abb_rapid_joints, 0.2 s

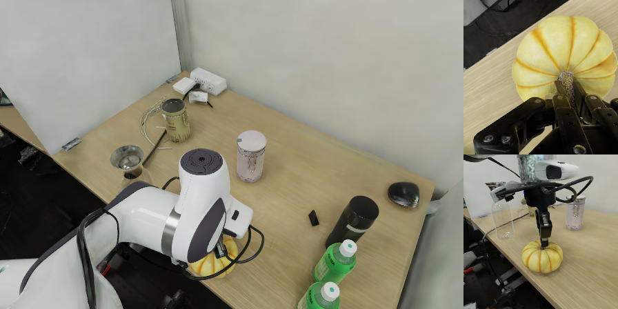R joints 37 -47 -71 -158 -57 125 48, 321 -167 92, 1 -2 -100, 59 81 -1, 14. Camera 102 -364 779, 55 37 -75, 56 -83 0
MoveAbsJ [36.7,-47.2,-71.3,-158.3,-57.4,124.8,47.5], vmax, fine, tool0;
g_MoveTo 14.4;

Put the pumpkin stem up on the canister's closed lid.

MoveAbsJ [35.7,-50.7,-61.6,-153.3,-48.4,115.6,45.4], vmax, fine, tool0;
g_MoveTo 0.0;
